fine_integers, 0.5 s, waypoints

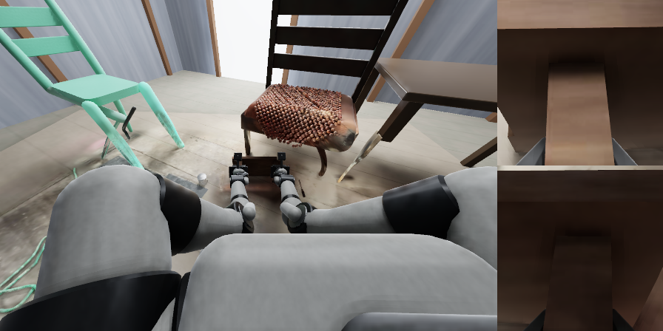R 668 -108 39, 84 6 -53, 4 -100 -4, 26. L 667 110 36, 85 -4 -53, -3 -100 2, 27. Base. Camera 61 60 683, 70 0 -72, 0 -100 0
66824,-10768,3868,-27014,-267,-14897,2553,66727,11035,3615,27170,-285,15001,2661,0,0,0

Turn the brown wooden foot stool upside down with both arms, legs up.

66272,-11122,5175,-29267,-140,-9862,1808,66076,10670,4866,29311,-146,9828,1895,12,0,-12
